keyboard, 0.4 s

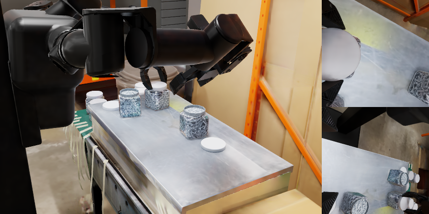R 69 367 990, -43 72 54, 78 0 62, 103. L -13 551 1506, 31 91 -28, -66 0 -75, 90. Camera 813, 0 39 92, 100 0 0

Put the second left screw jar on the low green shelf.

L> a1 r40 x18
